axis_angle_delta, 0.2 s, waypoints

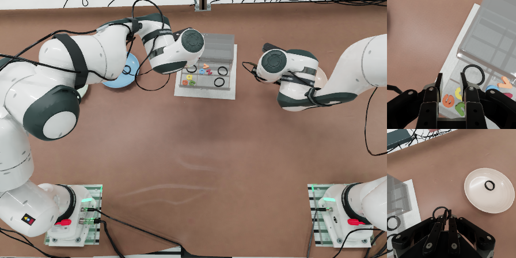R 508 -264 86, 39 -18 -90, -48 -88 -3, 9. L 567 97 112, 38 16 -91, 37 -93 -1, 28. Camera -44 20 1046, 32 3 -95, 0 -100 -3

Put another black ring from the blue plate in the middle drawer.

right position: -0.3 4.7 0.7; rotation: -0.27 0.27 0.92 5.4; gripper: 0.0
left position: -0.7 6.3 0.1; rotation: 0.09 -0.36 0.93 5.4; gripper: 2.8
